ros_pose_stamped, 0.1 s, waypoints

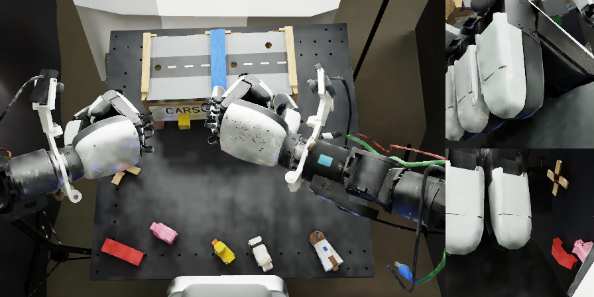R 474 -21 154, 54 17 -82, -4 -97 -22, 77, tips 35 123 70, 39 21 78, 22 74 4, 36 74 -10, 49 73 -28. L 464 201 139, 71 12 -69, 16 -99 -2, 7, tips 25 -87 80, 24 -51 82, 23 -73 23, 39 -70 12, 57 -68 2. Camera 129 -10 839, 35 4 -94, 0 -100 -5
right_pose: {position: {x: 0.4742, y: -0.0213, z: 0.1543}, orientation: {x: -0.954, y: 0.048, z: -0.278, w: 0.102}}
right_gripper: {position: 0.0769}
right_thumb: {thumb_x: 0.0348, thumb_y: 0.1230, thumb_z: 0.0704}
right_index: {index_x: 0.0391, index_y: 0.0208, index_z: 0.0783}
right_middle: {middle_x: 0.0222, middle_y: 0.0742, middle_z: 0.0040}
right_ring: {ring_x: 0.0363, ring_y: 0.0735, ring_z: -0.0105}
right_little: {little_x: 0.0487, little_y: 0.0729, little_z: -0.0279}
left_pose: {position: {x: 0.4638, y: 0.2007, z: 0.1393}, orientation: {x: -0.916, y: -0.068, z: -0.393, w: 0.039}}
left_gripper: {position: 0.0072}
left_thumb: {thumb_x: 0.0252, thumb_y: -0.0870, thumb_z: 0.0803}
left_index: {index_x: 0.0239, index_y: -0.0513, index_z: 0.0818}
left_middle: {middle_x: 0.0233, middle_y: -0.0727, middle_z: 0.0229}
left_ring: {ring_x: 0.0395, ring_y: -0.0701, ring_z: 0.0125}
left_little: {little_x: 0.0568, little_y: -0.0675, little_z: 0.0021}

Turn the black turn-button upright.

right_pose: {position: {x: 0.4722, y: -0.0152, z: 0.1423}, orientation: {x: -0.953, y: 0.071, z: -0.273, w: 0.112}}
right_gripper: {position: 0.0940}
right_thumb: {thumb_x: 0.0332, thumb_y: 0.1293, thumb_z: 0.0701}
right_index: {index_x: 0.0376, index_y: 0.0142, index_z: 0.0785}
left_pose: {position: {x: 0.4841, y: 0.2806, z: 0.1793}, orientation: {x: -0.889, y: -0.119, z: -0.433, w: 0.095}}
left_gripper: {position: 0.0051}
left_thumb: {thumb_x: 0.0252, thumb_y: -0.0875, thumb_z: 0.0805}
left_index: {index_x: 0.0239, index_y: -0.0499, index_z: 0.0824}
